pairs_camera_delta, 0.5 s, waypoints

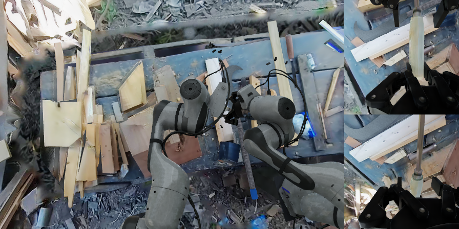R 229 -28 1160, -39 -3 92, -26 96 -8, 68. L 139 -46 1169, 24 10 97, -23 97 -4, 29. Camera 1424, 0 -6 -100

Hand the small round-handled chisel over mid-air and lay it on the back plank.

R: position x=-15 y=-3 z=+4 rotation rx=+1.7 ry=-0.2 rz=-1.9 grip=+1 | L: position x=+0 y=+0 z=+0 rotation rx=+0.1 ry=+0.0 rz=+0.1 grip=-29
